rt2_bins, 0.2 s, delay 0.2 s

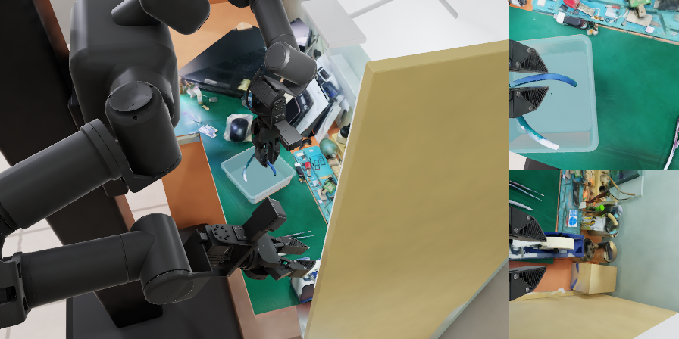R 257 -342 209, 79 10 -60, 12 -99 0, 33. L 285 54 83, 0 0 -100, -95 -31 0, 19. Camera 52 -737 988, 16 64 -75, 97 -25 -1

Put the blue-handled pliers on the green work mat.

0 128 128 128 128 128 128 179 126 121 130 121 128 114 255
